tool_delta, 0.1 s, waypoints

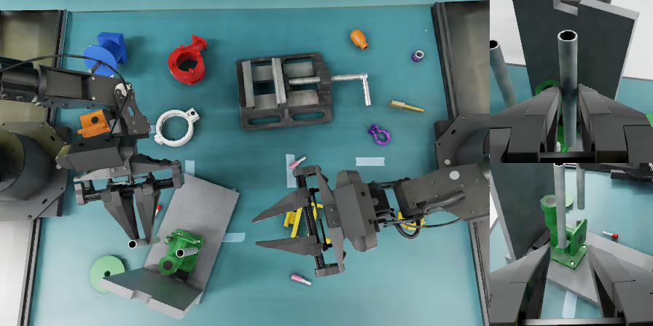R 15 501 13, -95 25 -18, -18 -1 98, 28. L -166 511 5, 14 31 -94, -99 -1 -15, 12. Camera 673, -2 97 23, 100 2 0

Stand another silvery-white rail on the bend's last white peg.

R500501500499500500501 L497489502503504501488
